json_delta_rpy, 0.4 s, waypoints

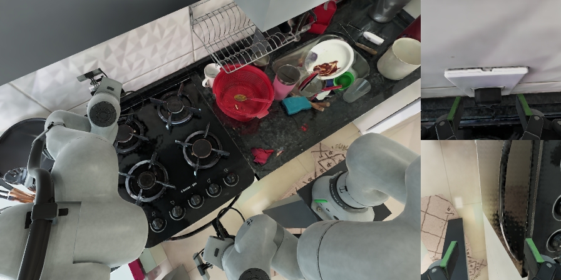R 87 4 35, 26 0 -96, 96 -1 26, 86. L 776 127 110, 71 0 -71, 0 -100 0, 70. Camera 139 24 904, 30 -18 -93, -52 -86 0

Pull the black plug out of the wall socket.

{"right": {"position": {"x": -5.4, "y": -1.5, "z": 1.0}, "rotation": {"roll": 0.1, "pitch": 0.1, "yaw": -0.9}, "grip": 0.99}, "left": {"position": {"x": 2.2, "y": 0.9, "z": -2.1}, "rotation": {"roll": 0.0, "pitch": 0.1, "yaw": 0.3}, "grip": 0.83}}
